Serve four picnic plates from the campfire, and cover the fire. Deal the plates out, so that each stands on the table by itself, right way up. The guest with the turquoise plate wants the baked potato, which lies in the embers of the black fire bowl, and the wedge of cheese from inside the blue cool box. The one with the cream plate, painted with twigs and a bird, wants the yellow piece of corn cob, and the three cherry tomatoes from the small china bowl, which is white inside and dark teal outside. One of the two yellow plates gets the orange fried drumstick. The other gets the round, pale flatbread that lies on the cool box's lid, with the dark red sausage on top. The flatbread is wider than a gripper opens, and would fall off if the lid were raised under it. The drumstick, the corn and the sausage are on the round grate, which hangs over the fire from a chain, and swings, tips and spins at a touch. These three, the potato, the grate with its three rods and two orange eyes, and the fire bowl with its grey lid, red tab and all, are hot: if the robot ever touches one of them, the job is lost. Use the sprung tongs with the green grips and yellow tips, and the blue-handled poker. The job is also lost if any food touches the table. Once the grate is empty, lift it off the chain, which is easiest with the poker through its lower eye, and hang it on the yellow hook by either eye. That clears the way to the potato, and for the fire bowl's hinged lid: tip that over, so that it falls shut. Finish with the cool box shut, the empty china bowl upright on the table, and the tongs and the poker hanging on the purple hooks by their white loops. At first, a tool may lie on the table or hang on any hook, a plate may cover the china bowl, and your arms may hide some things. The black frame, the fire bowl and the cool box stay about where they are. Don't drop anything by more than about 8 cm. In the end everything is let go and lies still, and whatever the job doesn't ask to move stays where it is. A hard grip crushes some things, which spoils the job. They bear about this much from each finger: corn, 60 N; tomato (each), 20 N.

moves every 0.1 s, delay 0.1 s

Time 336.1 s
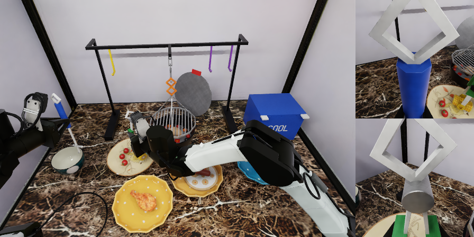C540 R456627385436512576576499564039 L409603373533524591594500466018

R499495500
hold
R499503499
R499503499
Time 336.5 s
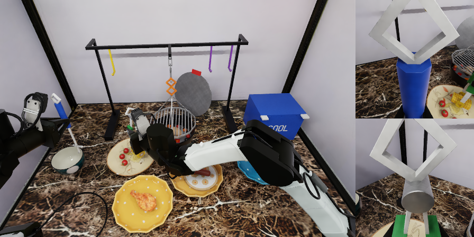C540 R456624385436509577577501564039 L409603373533524591594500466018

R499503499
hold
hold
hold
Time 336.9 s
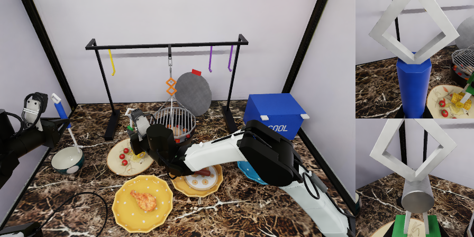C540 R456625385436509577577501564039 L409603373533524591594500466018

hold
R500504499
R499507499
R499511498
R499513498
R500509499
R500504500
hold
